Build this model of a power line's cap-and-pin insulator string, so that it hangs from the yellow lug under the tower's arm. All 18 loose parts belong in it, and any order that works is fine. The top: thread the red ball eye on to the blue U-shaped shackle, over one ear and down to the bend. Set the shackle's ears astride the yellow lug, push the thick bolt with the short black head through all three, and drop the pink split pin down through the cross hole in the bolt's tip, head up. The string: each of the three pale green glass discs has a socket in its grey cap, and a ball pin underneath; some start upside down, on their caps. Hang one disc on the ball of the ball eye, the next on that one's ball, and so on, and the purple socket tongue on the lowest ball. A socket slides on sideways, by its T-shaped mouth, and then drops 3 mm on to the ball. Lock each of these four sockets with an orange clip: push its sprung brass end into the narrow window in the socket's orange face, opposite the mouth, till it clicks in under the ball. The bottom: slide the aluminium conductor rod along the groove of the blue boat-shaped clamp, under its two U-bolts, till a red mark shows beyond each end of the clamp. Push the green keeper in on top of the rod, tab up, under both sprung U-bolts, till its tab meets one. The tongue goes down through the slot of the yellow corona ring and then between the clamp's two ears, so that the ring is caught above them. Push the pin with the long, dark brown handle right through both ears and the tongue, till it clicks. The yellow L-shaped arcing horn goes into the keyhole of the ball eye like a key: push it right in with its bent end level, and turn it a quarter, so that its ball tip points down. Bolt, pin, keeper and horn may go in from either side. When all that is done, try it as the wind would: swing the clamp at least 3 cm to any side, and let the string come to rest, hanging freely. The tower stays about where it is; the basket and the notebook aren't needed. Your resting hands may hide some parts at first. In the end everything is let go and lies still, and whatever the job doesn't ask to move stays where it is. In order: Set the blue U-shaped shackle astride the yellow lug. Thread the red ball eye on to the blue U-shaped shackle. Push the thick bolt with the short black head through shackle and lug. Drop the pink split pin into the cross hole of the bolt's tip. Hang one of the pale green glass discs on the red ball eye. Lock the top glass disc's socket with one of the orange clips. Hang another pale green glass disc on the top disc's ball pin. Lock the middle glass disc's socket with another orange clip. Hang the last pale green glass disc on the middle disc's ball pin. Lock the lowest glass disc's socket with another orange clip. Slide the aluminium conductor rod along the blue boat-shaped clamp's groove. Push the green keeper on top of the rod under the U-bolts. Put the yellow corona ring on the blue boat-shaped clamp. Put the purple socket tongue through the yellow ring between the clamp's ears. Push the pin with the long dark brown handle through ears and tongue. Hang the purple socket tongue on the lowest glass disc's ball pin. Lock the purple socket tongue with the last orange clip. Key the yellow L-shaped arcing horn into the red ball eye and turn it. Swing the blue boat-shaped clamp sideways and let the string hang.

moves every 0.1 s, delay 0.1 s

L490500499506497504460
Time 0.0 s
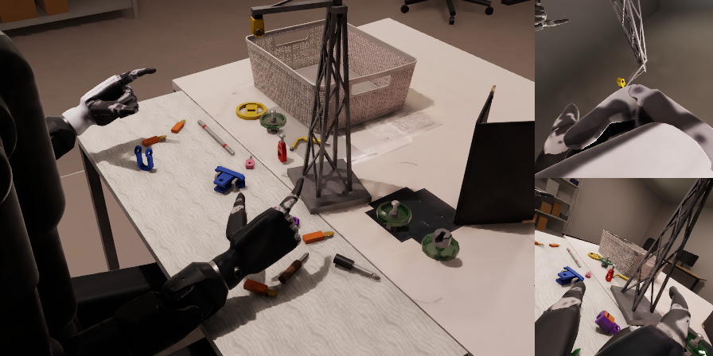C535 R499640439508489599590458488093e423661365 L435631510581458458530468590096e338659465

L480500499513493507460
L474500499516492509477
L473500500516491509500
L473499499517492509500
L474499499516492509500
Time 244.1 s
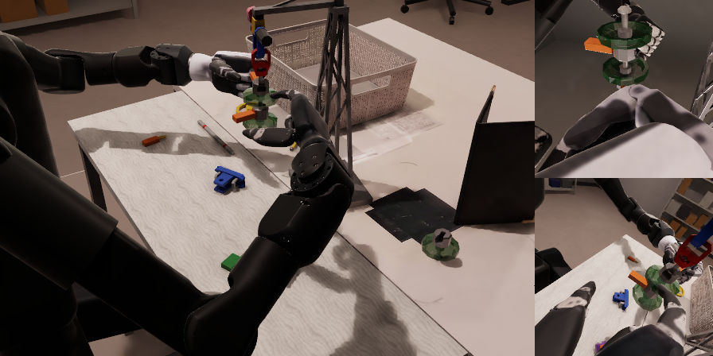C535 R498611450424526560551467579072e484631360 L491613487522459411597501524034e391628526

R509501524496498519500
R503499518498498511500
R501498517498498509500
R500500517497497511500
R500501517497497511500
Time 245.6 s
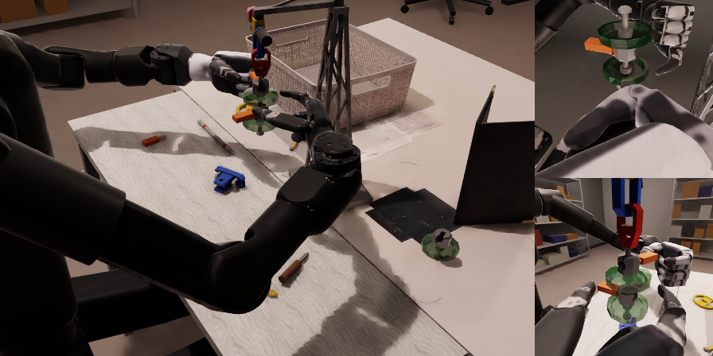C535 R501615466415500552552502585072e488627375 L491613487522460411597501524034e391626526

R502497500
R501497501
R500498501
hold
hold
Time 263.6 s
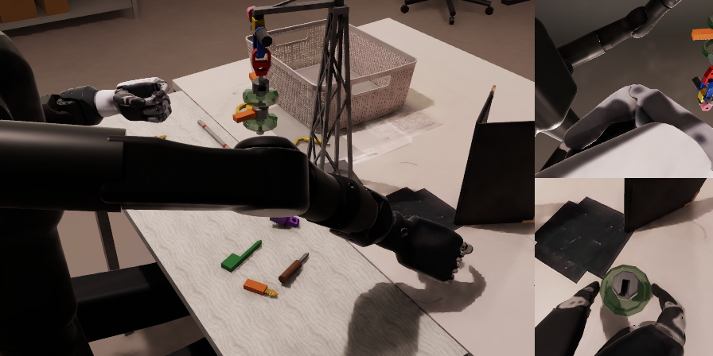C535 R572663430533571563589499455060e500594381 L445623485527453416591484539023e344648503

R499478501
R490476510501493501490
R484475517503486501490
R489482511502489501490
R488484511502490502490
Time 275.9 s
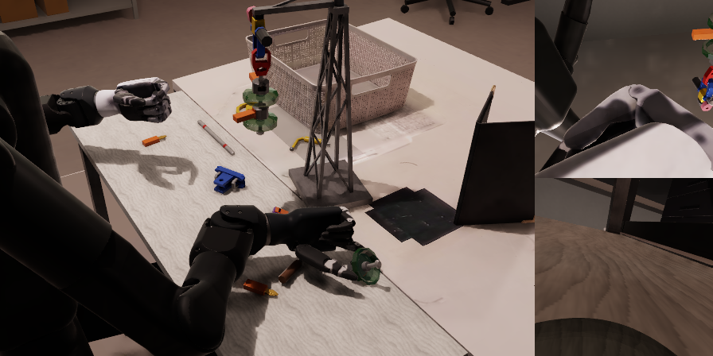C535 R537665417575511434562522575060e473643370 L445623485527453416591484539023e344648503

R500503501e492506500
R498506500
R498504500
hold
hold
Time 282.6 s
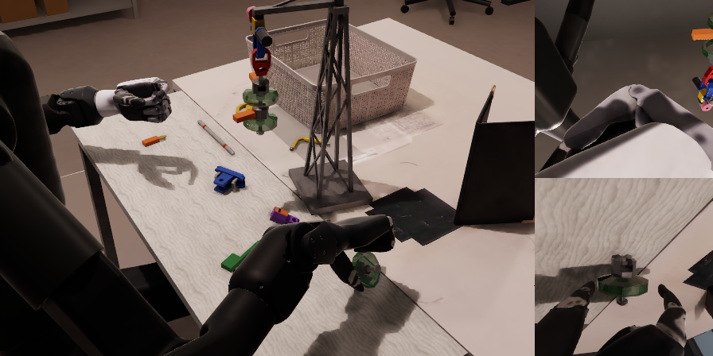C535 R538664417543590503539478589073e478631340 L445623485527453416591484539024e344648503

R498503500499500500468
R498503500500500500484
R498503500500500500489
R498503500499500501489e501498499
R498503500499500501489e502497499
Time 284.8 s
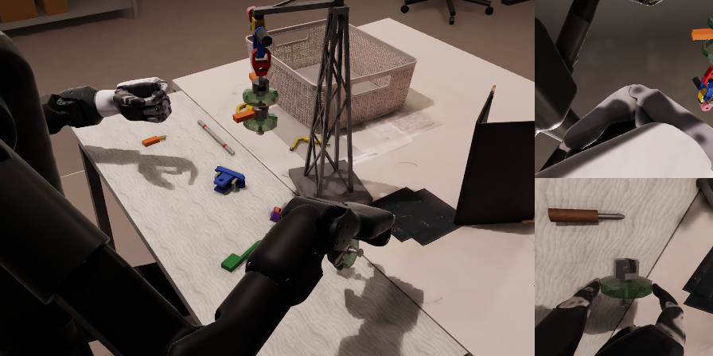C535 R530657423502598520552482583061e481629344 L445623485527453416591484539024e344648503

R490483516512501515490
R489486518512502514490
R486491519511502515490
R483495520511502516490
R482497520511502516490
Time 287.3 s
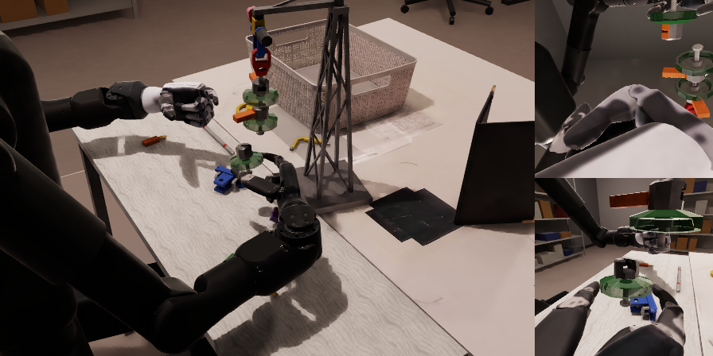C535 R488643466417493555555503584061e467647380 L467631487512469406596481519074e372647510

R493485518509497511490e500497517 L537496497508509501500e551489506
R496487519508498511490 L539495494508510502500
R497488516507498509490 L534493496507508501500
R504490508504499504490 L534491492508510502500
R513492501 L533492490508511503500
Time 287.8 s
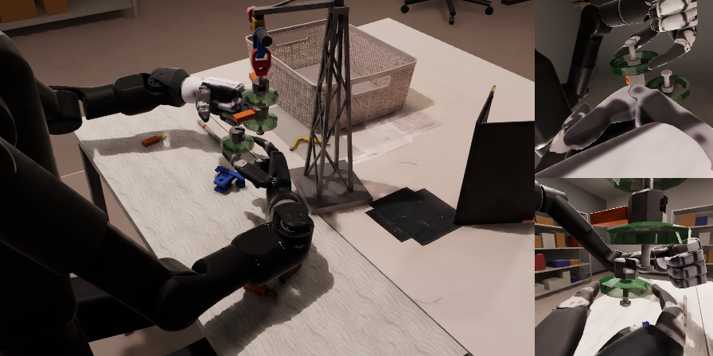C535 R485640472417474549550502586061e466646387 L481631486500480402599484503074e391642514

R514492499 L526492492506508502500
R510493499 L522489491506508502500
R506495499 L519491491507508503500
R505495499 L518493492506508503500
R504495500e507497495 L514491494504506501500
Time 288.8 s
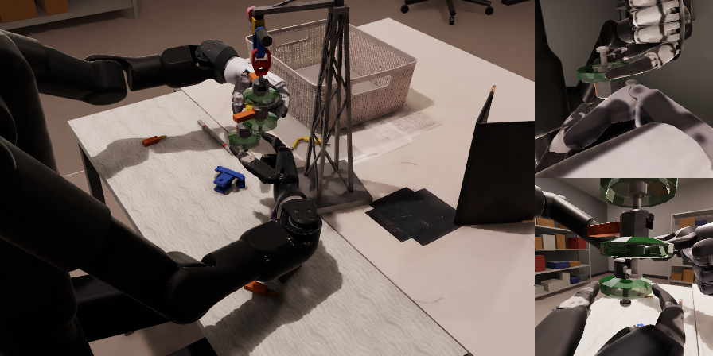C535 R489637472417473549551501586061e469644387 L495627479478496403598497478074e416626514

L508495495503504502500
L506495496503503501500
L504496498
L502498500
hold
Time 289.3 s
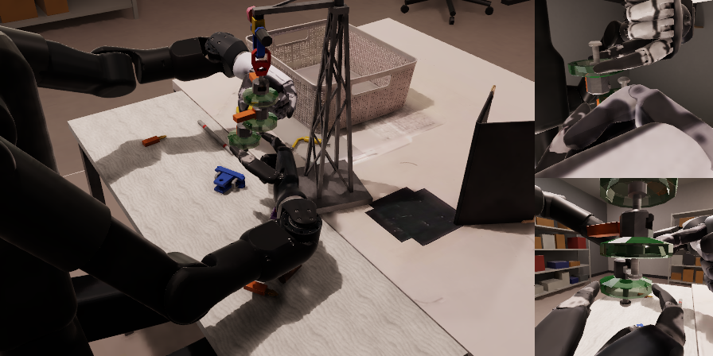C535 R489638472417473549551501586061e469644387 L497626478475497403597500475074e421622513

hold
hold
hold
hold
hold
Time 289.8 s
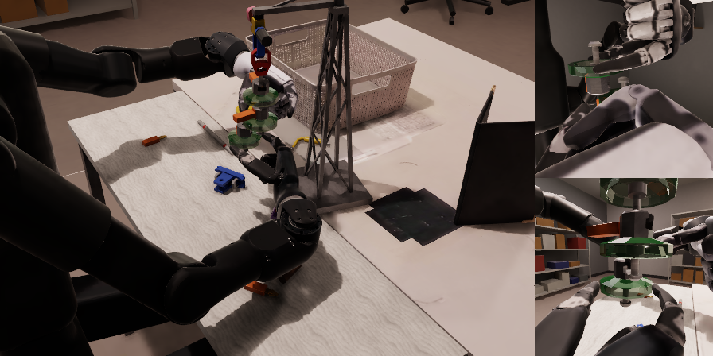C535 R489637472417473549551501586061e469644387 L497626478475498403597499475074e421622513

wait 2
R501501500 L498501494501499500500
R501501500500498500490 L496502490
R501501499 L495501490
R501501500499498499490 L496504493
L497503495
R501501500 L498502495
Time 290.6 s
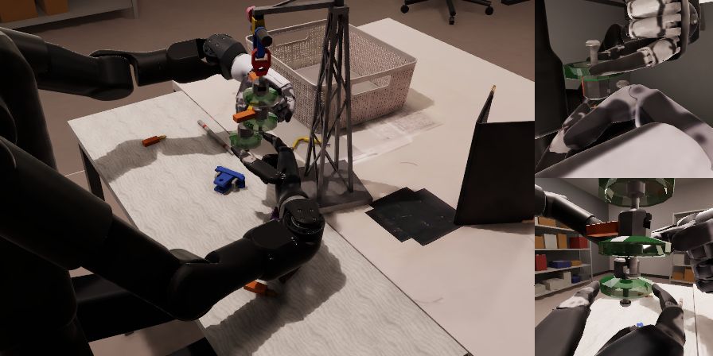C535 R489638472416474548549501587061e471642388 L496626473474499403597499474074e419624513

R501502499499498499490 L498502495
R502502499499497499490e509492501 L498502494e494501504
R501501500 L499501497e495500504
L499502500501499501468
L500500502500498501468
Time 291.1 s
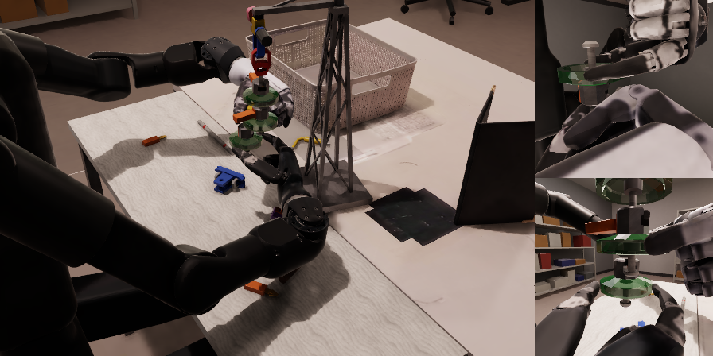C535 R489638472415475546547501588061e473641388 L495627470474500403597499474064e418625514

L500499502500499501485
L500500502500499501490
L500500502500499500490
L500500501500499500490
hold
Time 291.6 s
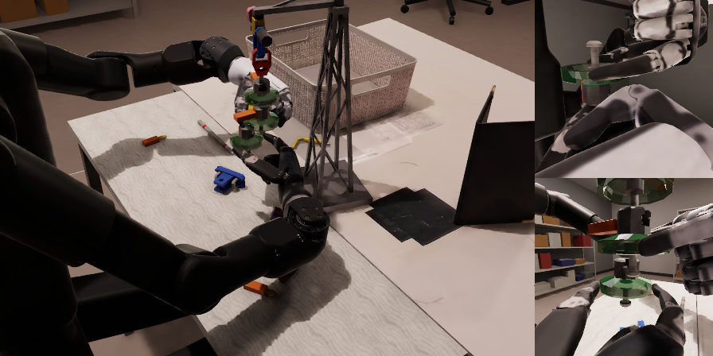C535 R490638472415475546547501588061e473640388 L495627471475500403597500475061e417625514

hold
hold
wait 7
R503500500
R506500499
R506499500
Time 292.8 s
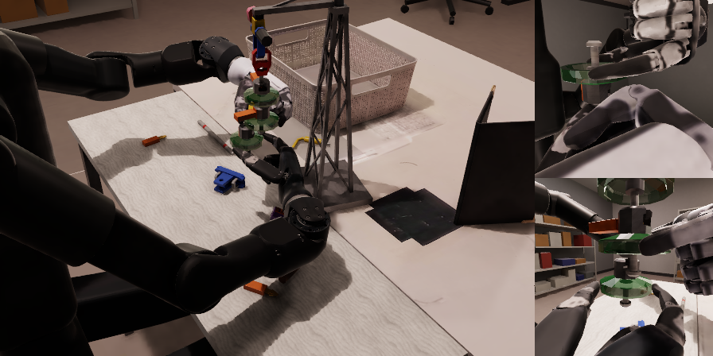C535 R490639472414476545547501589061e473640389 L495626471475500403597500475061e417625514

R506499500
R507499499
R508498498
R509498498
R509498498
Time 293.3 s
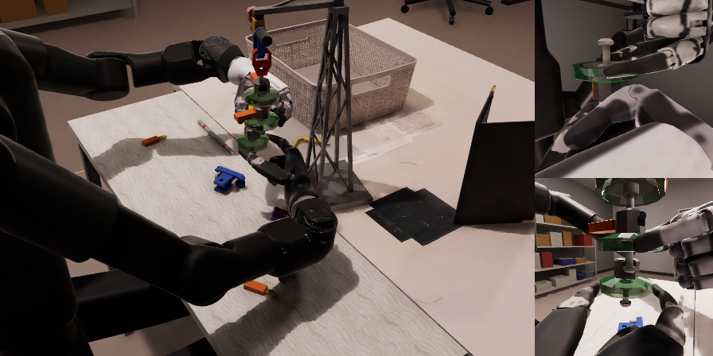C535 R493639471414476545546501589061e475637390 L495627471476500403597500476061e417625514

R510498499
R510498499
R510499498
R509498499
R509498499
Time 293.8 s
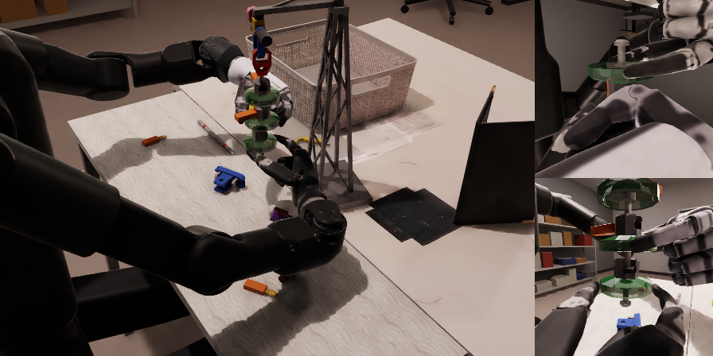C535 R496639470414476545546501589061e478635392 L496627471476500403597500476061e417625514

R506498499
R505498500
R504498500
R504498500
R504498500
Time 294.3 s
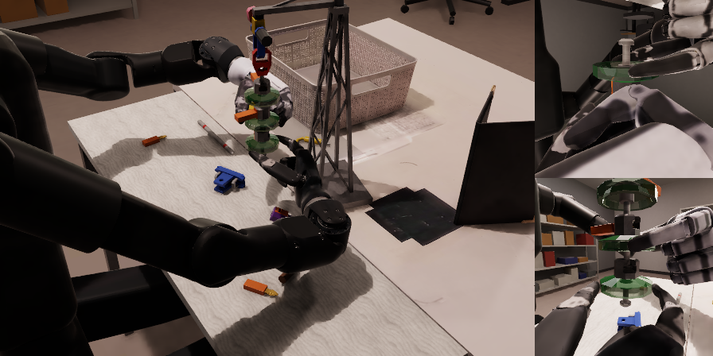C535 R497639470414476544545501589061e479633393 L496627471476500403597500476061e417625514

R504498500
R504499500
R504499500
R503499500
R503499500
R503499500
R501500500
R499502500500500500490
R500503500
R500503500
R500503500
R499503500
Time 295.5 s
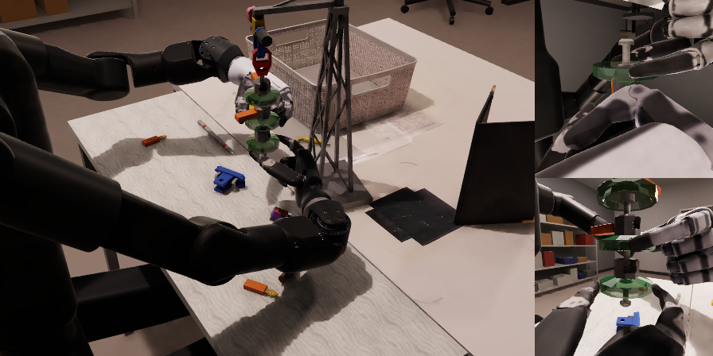C535 R497639470414476544545500589061e479633393 L496627471476500403597500476061e417625514

R500502500
hold
R499502500
R499502500
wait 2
L500500500499500500521
L500500500499500500521
L500500500500500500511
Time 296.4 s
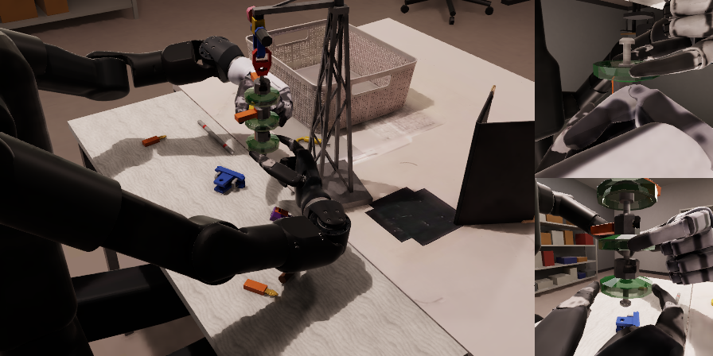C535 R497639470414476545546500589061e479632394 L495627471475500403597500475065e417625514

R497501499 L502501501
R497501500 L502500501
R498501500 L502499501
R498500500
hold
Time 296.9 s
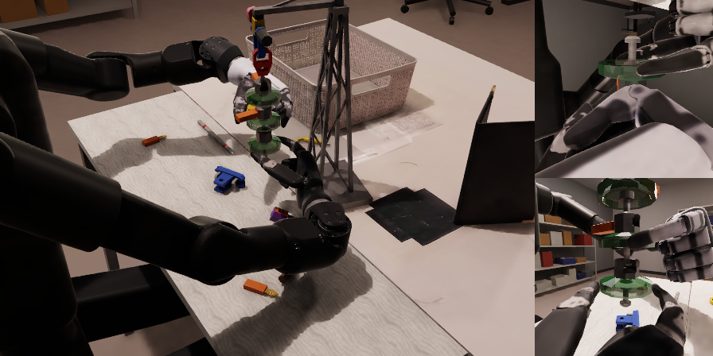C535 R498639470414476545546501589061e479632393 L495627471475500403597500475069e417625514

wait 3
L503500509
L506499519
L507504529503499500461
L507508534506498500461
L505506525505498500482
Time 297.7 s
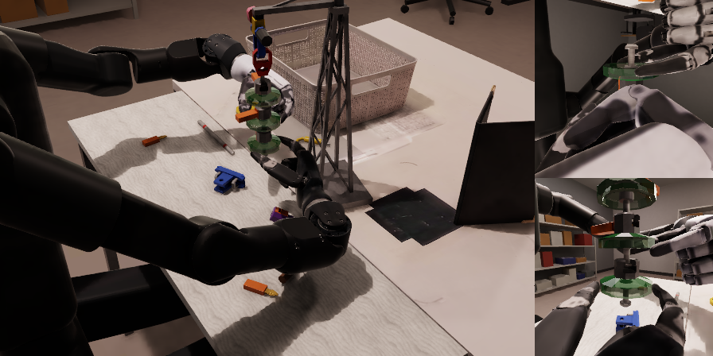C535 R497639470414476545546501589061e479632393 L497629480476503403597501476034e418622515

L501514521509496500500
L496524520513495500500
L495522519512496500500
L493524521512496500500
L493526523514496500500
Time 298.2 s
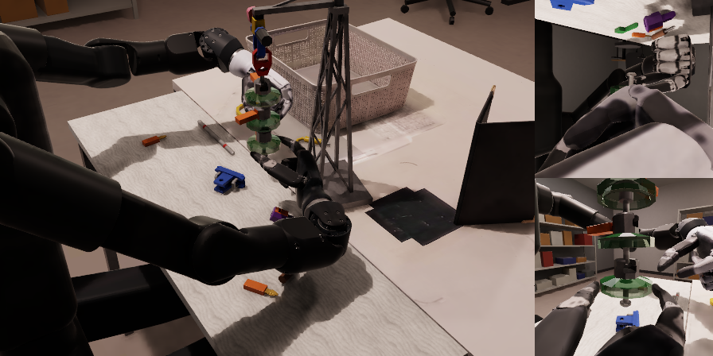C535 R497639470414476545546501589061e479632393 L497637490484521404599504484034e416620518

L493522520512496500500
L491522522513496500500
L490524524515497500500
L490521522512498500500
L489520523512498500500
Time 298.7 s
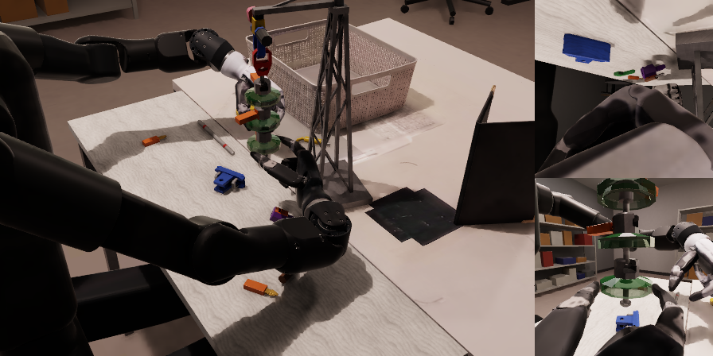C535 R497639470414476545546501589061e479632393 L494648501490542410599506492034e410619522

L488521526515497499500
L489518523513498500500
L487518524512498500500
L486519527514498499500
L486516523512499499500
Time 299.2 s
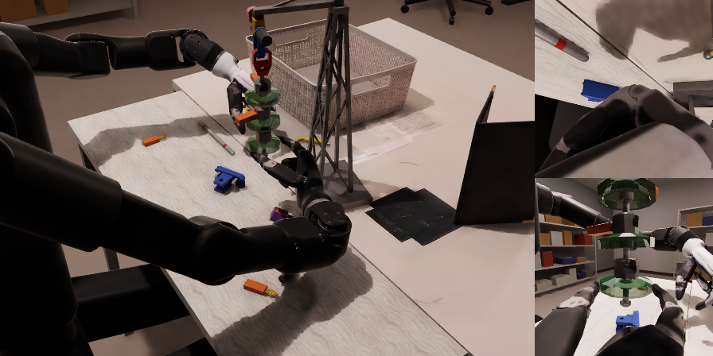C535 R497639470414476545546501589061e479632393 L490657512495563422600505498034e404619526

L485515525513499499500
L485515528515499498500
L486512524512499499500
L485510526512498498500
L484508530515498495500
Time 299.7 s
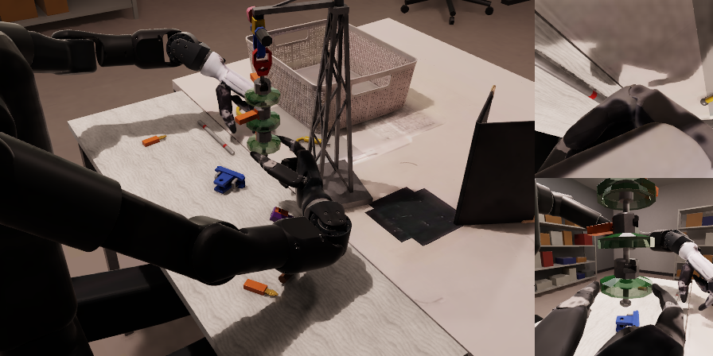C535 R497639470414476545546501589061e479632393 L484663525499578438600502501034e396619529

L486507524511498497500
L483505526512498496500
L483502530516498493500
L486502520510499496500
L483501521510499496500
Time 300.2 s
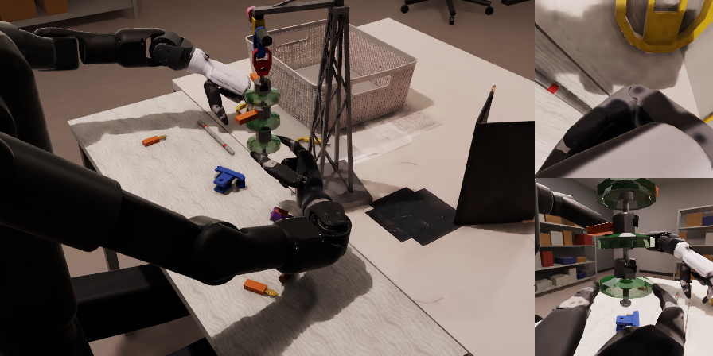C535 R497639470414476545546501589061e479632393 L478664538508590457600492503034e386618532

L482497524515500493500e474490508
L478493524517502492500e468487509
L474493526518502493500
L475492520517504493500
L475492514516505493500
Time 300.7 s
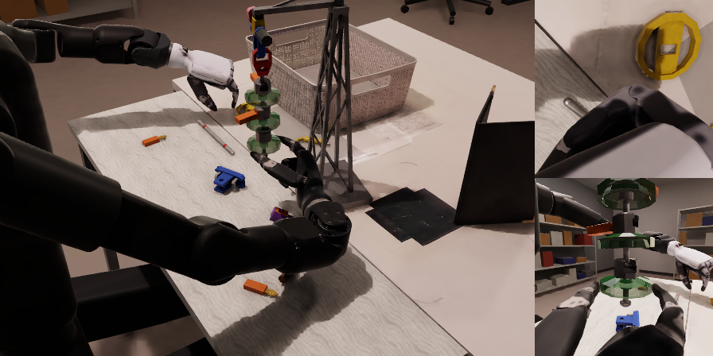C535 R497639470414476545546501589061e479632393 L471660547520596481597478495034e375614535

L474493509516506494500
L473494507517507495500e470485503
L472499503517507496500e471485502
L470503501518507497500
L468510495517508499500
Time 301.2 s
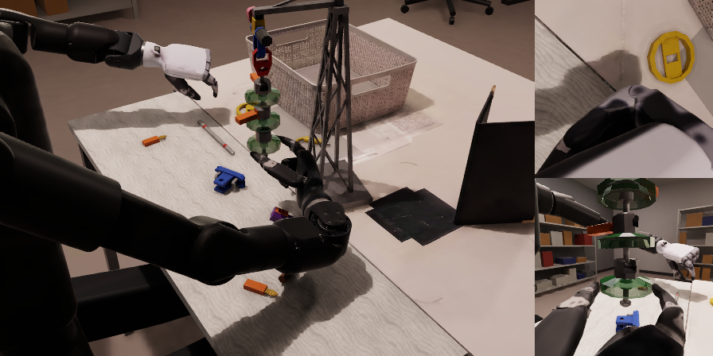C535 R497639470414476545546501589061e479632393 L460656550532594510592472473034e360609536

L467514492517508500500
L468515489517509500500
L468515485516509500500
L469513481515510500500
L469512478514511500500
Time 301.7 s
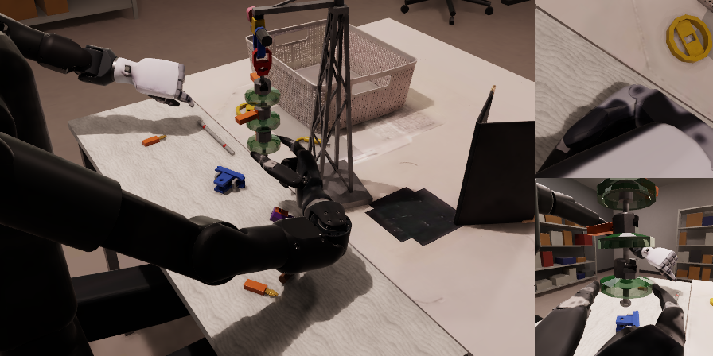C535 R497639470414476545546501589061e479632393 L447660545538586533585481450034e349606534

L471510475513512499500
L471508472512513499500
L474507471510513499500
L477505474508511500500e479502491
L482504479506509500500e481505490
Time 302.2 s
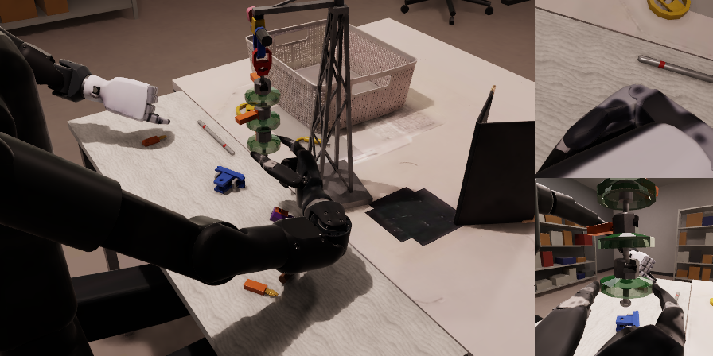C535 R497639470414476545546501589061e479632393 L436662532549577541570492429034e341604531

L488503487503505500500
L489504489502504500500
L492501489503504500500
L492500489503504500500
L494500491502504499500e490506493
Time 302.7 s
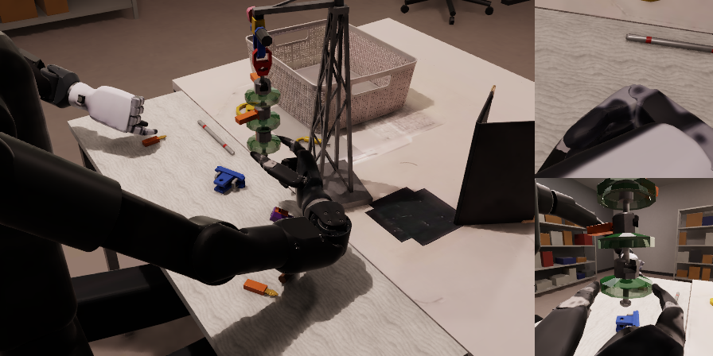C535 R497639470414476545546501589061e479632393 L432663526553575540564496423034e336605529

L494500494502503499500e489509492
L494501494501502500500
L494503492501502500500
L495502492502503500500
L496501495
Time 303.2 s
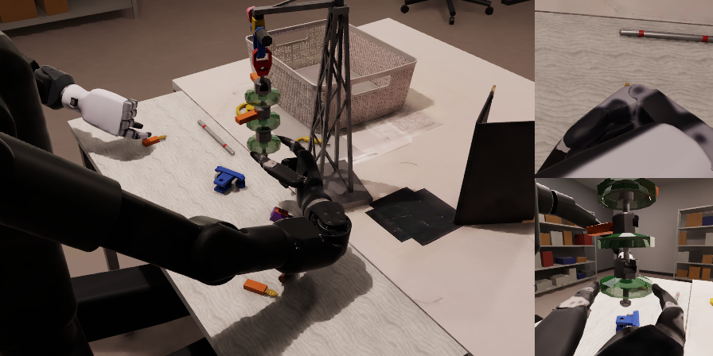C535 R497639470414476545546501589061e479632393 L429663523556573541560499420034e333606527

L498499497e494506495
Le495506495
hold
L499502498
hold
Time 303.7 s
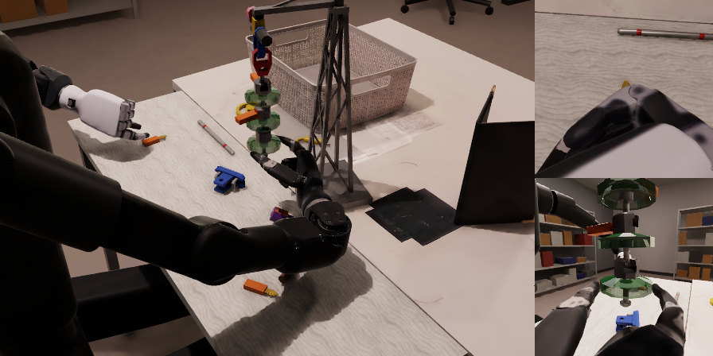C535 R497639470414476545546501589061e479632393 L429662522556572541559499420034e332608526

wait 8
L503505501
L505510502
L505511503
L505509504
L504509503e500515494
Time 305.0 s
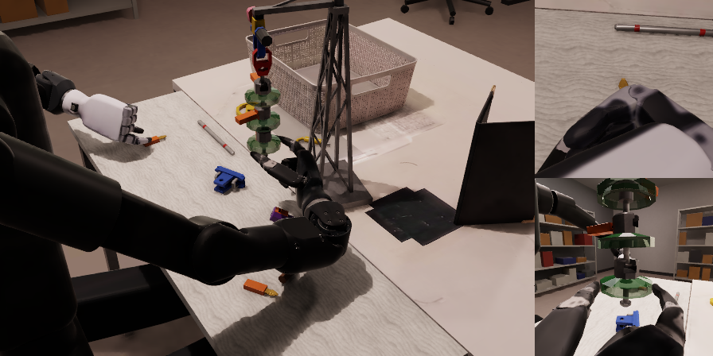C535 R497639470414476545546501589061e479632393 L430666522557572540559499419034e332611525

L503508503e499515493
L503506503
L502508503
L501506503500500500487
L500504502500500500487
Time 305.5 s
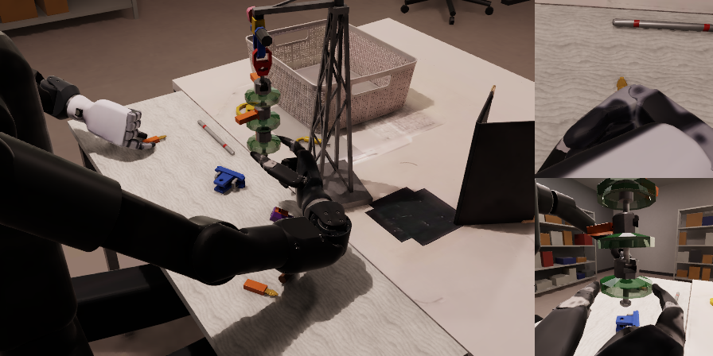C535 R497639470414476545546501589061e479632393 L431669523557572540558498419030e333616523

L500503502501500500488
L500502501500500499494e498507495
L501501501500499499490e498506496
L500501502500499500493
L499502502
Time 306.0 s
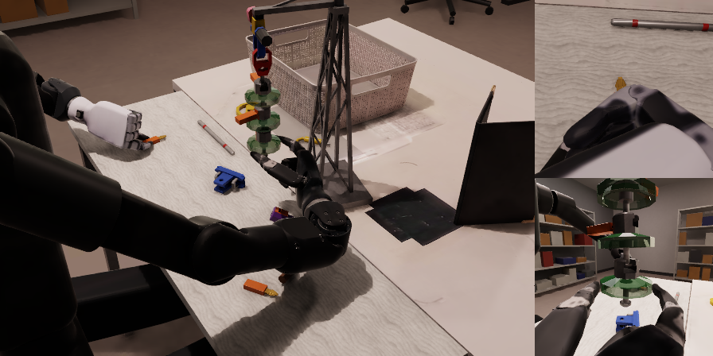C535 R497639470414476545546501589061e479632393 L432669523558571539558498418014e333618522

L499501502
L500501502
hold
hold
L499501502
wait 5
L500490499
L501480498
L503482489492501498500
L505487481485502496500
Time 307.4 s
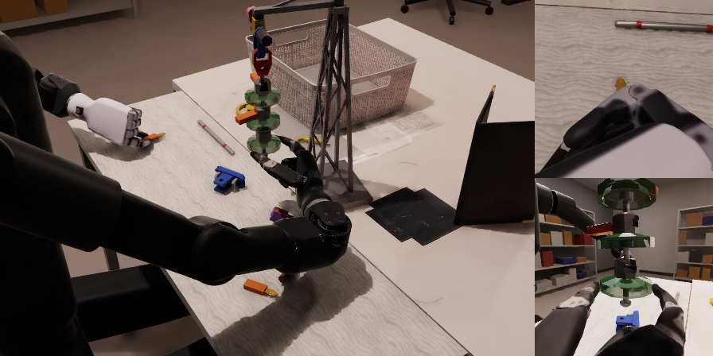C535 R497639470414476545546501589061e479632393 L431666523556573538559496419014e333617523

L506493476482503495500
L507495474481502495500
L507495475480502495500
L507493475480502494500
L507491477481501493500
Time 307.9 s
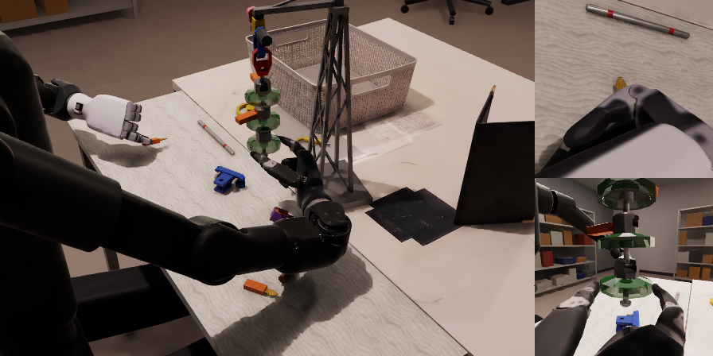C535 R497639470414476545546501589061e479632393 L434663512563577511556466424014e333620521

L506490478481501493500
L505488480481501493500
L505487482481501492500
L506485484481501492500
L506484486481500492500
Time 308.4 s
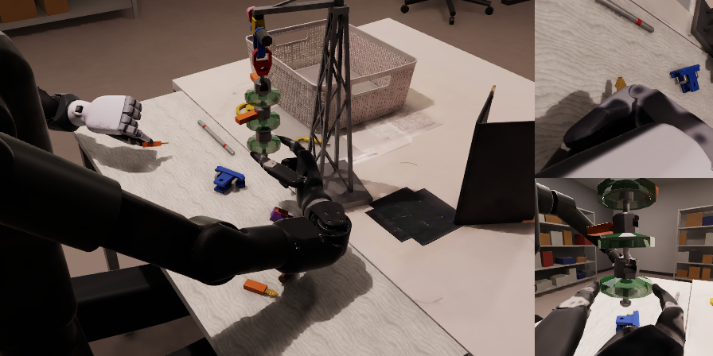C535 R497639470414476545546501589061e479632393 L437658504570570486550437440014e335627518

L505483487481500491500
L505482488481500491500
L505483490482499491500
L505483490482499491500e501521482
L505484488481499492500e502522481
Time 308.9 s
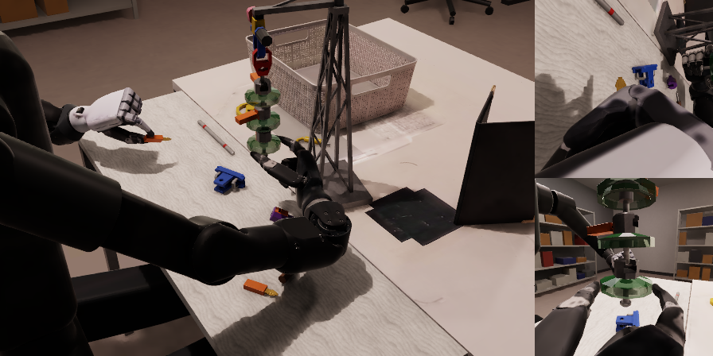C535 R497639470414476545546501589061e479632393 L439651499578553467541417464014e336634513

L505484488480499493500
L505485486480500494500
L505484485480501493500
L505485484480501494500
L504486484480501494500
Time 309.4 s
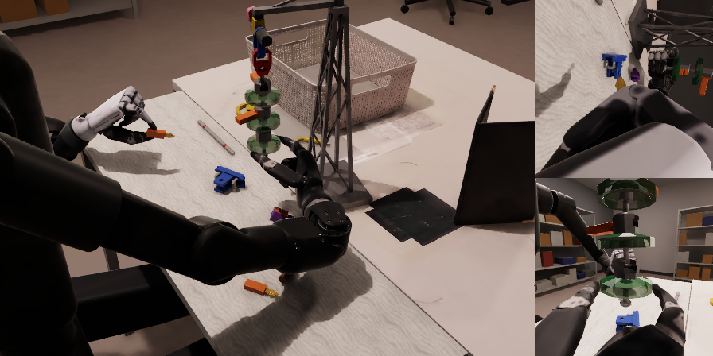C535 R497639470414476545546501589061e479632393 L442646495582532453534406495014e338642506

L504486484480502494500
L504486484480502494500
L504484485481502494500
L503484486480503494500
L502485488480503494500
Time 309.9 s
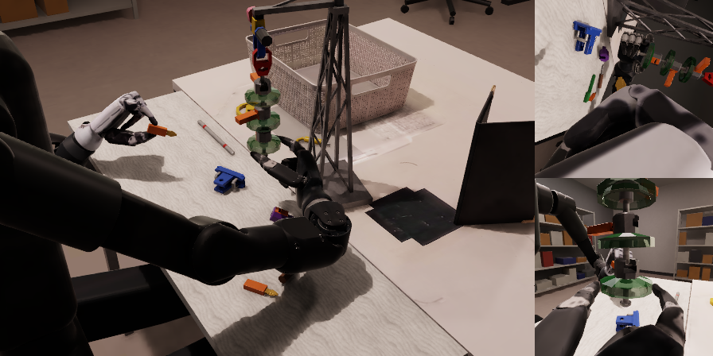C535 R497639470414476545546501589061e479632393 L444641489582511444528407523014e340648500

L503485489481502494500
L504485490481502493500
L504484491481502492500
L506486494480502493500
L508487497480501493500
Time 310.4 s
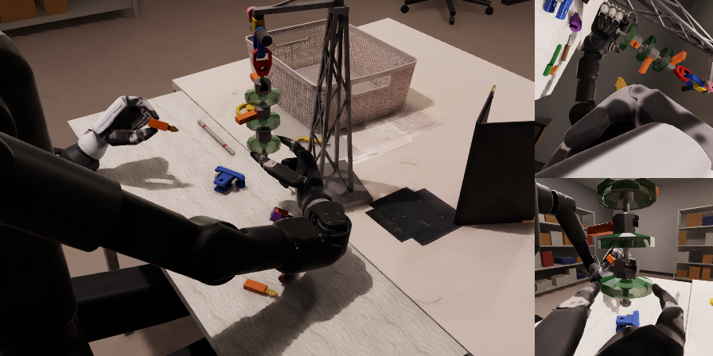C535 R497639470414476545546501589061e479632393 L446635485580482442521419554014e345655491

L511490498481500494500e516516474
L514491498480500493500e518517472
L516493500480500494500
L518496500480500495500
L521497498481501495500
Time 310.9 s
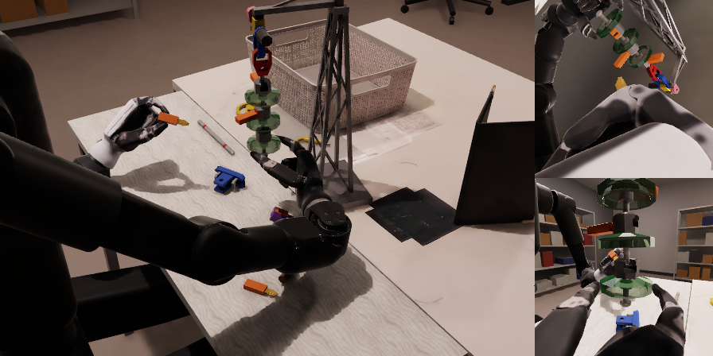C535 R497639470414476545546501589061e479632393 L452633486577457452515440578014e353661481

L523498496480502496500
L524498494480502496500e526511470
L524498492481503496500e526510467
L524499492480503497500
L500500500500500500500
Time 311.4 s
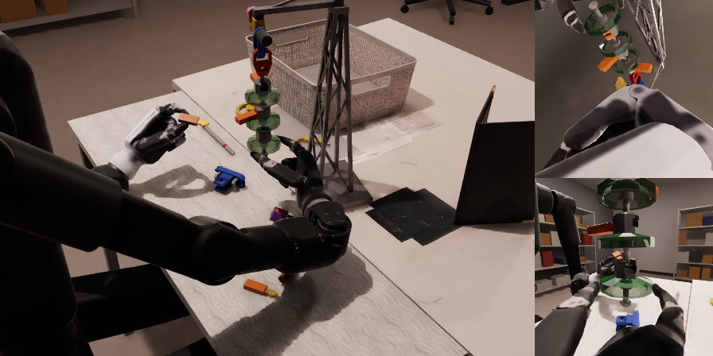C535 R497639470414476545546501589061e479632393 L461633485573441465516466593014e362665472

L500500500500500500500
L495498501
L495499502
L496499502
L498499502
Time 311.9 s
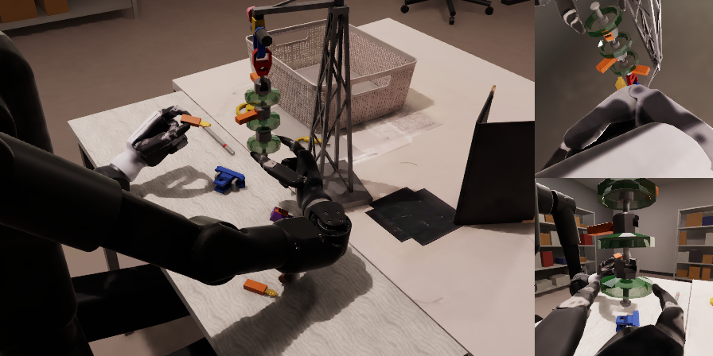C535 R497639470414476545546501589061e479633393 L461634484573441465518467593014e362665472

L499499502
L499498502
R498501499499502501490 L497491501
R496501498499505502490 L495487500
R495503495499506502490 L501483497495503501500
R494504494499507503490 L507483496490506501500
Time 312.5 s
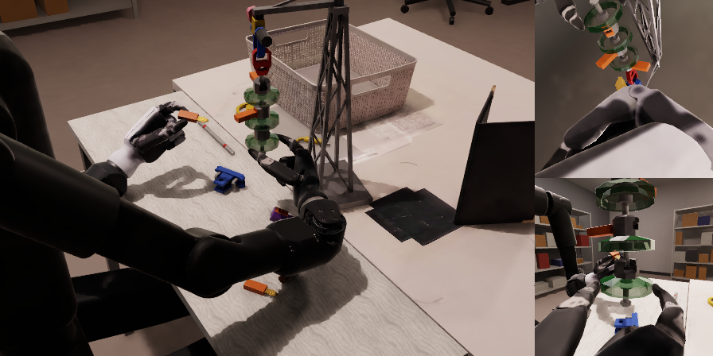C535 R496639471416475548549502587061e477636390 L461631484573441465518468593014e362665472

R495503495499507503490 L513488494487508501500e510502492
R493503495499506503490 L518494493485509501500e514503491
R494503495499506503490 L521503492484509502500
R494503496499506502490 L520507492486508502500
R496503497500504502490 L515505493491506501500
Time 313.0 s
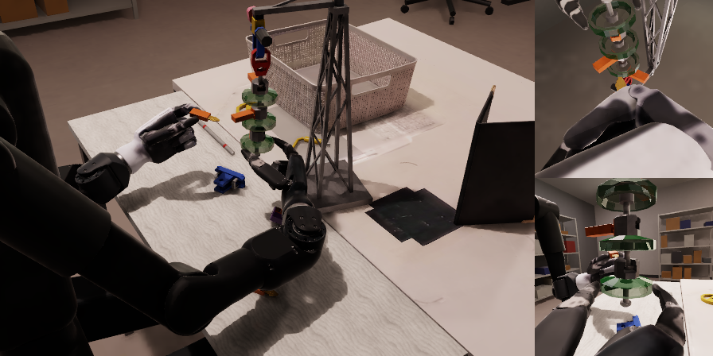C535 R494639469423472558558506581061e470644382 L467630482571436470532491594014e365666469

R497502498 L513505493493505501500
L513505493493505501500
L513505493494504501500
L511503494495503501500
L508502495497503501500
